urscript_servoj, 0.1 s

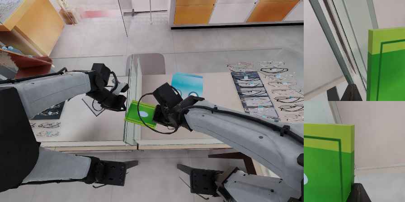R joints 42 93 46 -25 -8 54, 226 3 14, 15 32 -94, -17 -92 -34, 0. L joints 1 96 51 -45 20 13, 266 176 14, 1 -33 -94, -22 -92 32, 0. Camera 67 3 541, 42 7 -90, 8 -100 -4
servoj([0.7258, 1.6171, 0.8087, -0.4312, -0.1433, 0.9485]) # right
rq_move(255) # right
servoj([0.0120, 1.6719, 0.8957, -0.7860, 0.3416, 0.2279]) # left
rq_move(255) # left

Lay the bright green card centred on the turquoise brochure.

servoj([0.7435, 1.6743, 0.8500, -0.4362, -0.1476, 0.9594]) # right
servoj([-0.0335, 1.6817, 0.8776, -0.7698, 0.3621, 0.1870]) # left
